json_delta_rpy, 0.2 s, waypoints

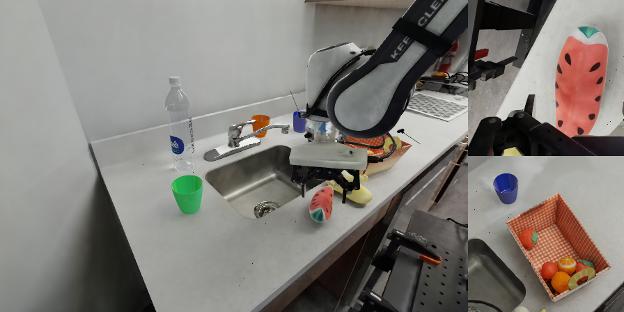R 382 -23 48, -14 -4 -99, 93 33 -15, 88. Camera 241 447 431, 59 -63 -51, -72 -69 0

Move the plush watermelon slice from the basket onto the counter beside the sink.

{"arm": {"position": {"x": -8.4, "y": 1.2, "z": 78.3}, "rotation": {"roll": 0.4, "pitch": -0.4, "yaw": 0.1}}}
